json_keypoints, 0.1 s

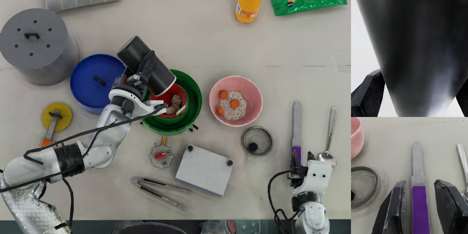R 290 -299 56, 93 0 -36, 0 -100 1, 29. L 429 89 201, 97 -20 -15, 0 60 -80, 62. Camera 93 -16 923, 29 3 -96, 10 -99 0
{"right": {"points": [178.4, -298.5, 98.6, 290.4, -274.2, 55.5, 290.4, -323.0, 55.8]}, "left": {"points": [313.0, 113.5, 218.4, 429.2, 113.8, 167.7, 429.2, 65.0, 233.4]}}

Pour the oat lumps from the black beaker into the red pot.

{"right": {"points": [178.3, -298.5, 98.6, 290.4, -274.4, 55.5, 290.5, -322.7, 55.8]}, "left": {"points": [308.0, 106.9, 215.7, 425.7, 98.1, 186.0, 424.5, 71.8, 216.7]}}
